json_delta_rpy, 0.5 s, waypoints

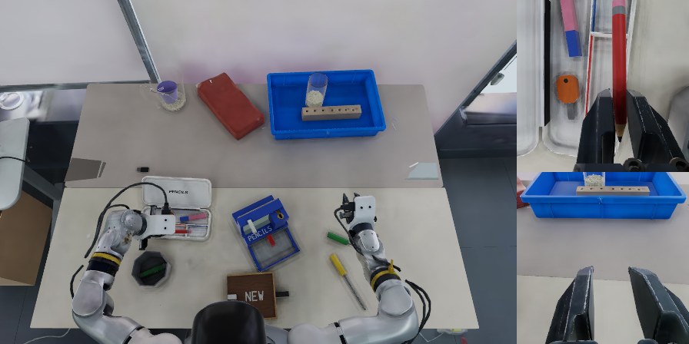R 365 -313 127, 94 3 -34, 3 -100 0, 24. L 322 194 65, 13 -35 -93, -99 4 -15, 9. Camera 36 -45 1039, 42 -3 -91, -7 -100 0

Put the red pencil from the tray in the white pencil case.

{"right": {"position": {"x": 0.0, "y": -0.2, "z": -0.2}, "rotation": {"roll": -0.2, "pitch": 0.3, "yaw": 0.1}, "grip": 0.30}, "left": {"position": {"x": 15.3, "y": 25.2, "z": 1.5}, "rotation": {"roll": 0.3, "pitch": -0.9, "yaw": 0.1}, "grip": 0.00}}
